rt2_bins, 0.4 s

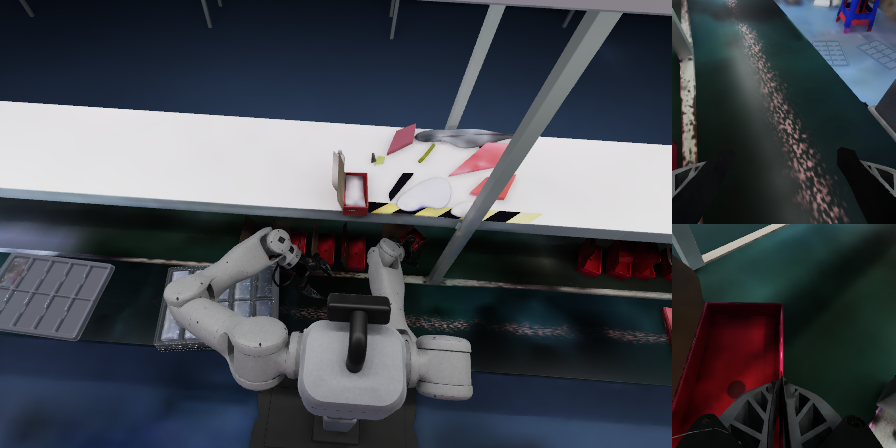R 530 -246 84, 51 -54 -67, -74 -67 -2, 3. L 316 77 150, -26 -71 -65, -94 34 1, 82. Camera -174 42 1321, 54 2 -84, 7 -100 2

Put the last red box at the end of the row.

0 127 133 135 122 123 184 255 128 128 128 128 128 128 0
